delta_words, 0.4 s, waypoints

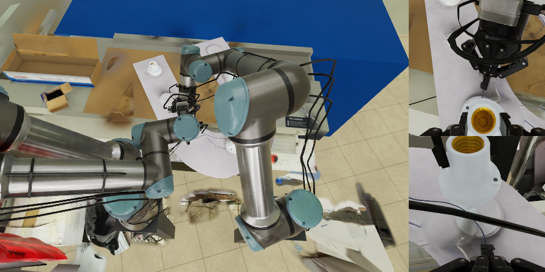R -67 913 555, -10 86 -50, -98 0 20, 1. L -63 828 465, -9 87 49, 99 1 16, 43. Camera 942, 2 89 46, 100 -2 0

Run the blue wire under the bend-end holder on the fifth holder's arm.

R left 1 up 1 tipaway 0 close 1 L down 4 away 2 tipaway 0 close 40
